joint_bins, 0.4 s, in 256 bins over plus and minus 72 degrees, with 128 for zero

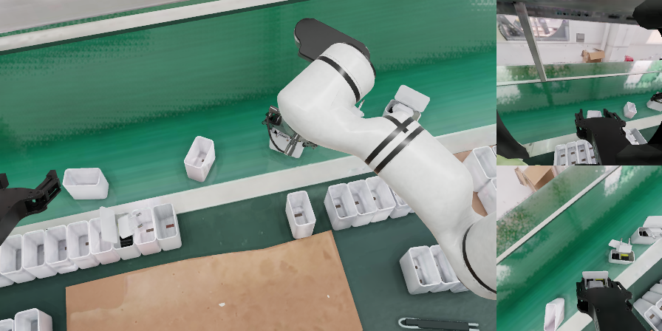R joints 88 82 -127 -35 -109 -78 249, 574 -173 68, 42 -6 -91, -58 -79 -22, 58. L joints -48 -102 63 112 153 102 -190, 524 213 161, 81 -15 -57, -17 -99 2, 62. Camera 185 -12 706, 47 -11 -87, -23 -97 0

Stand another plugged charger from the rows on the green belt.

127 128 128 126 128 128 129 74 128 128 128 128 128 128 128 255
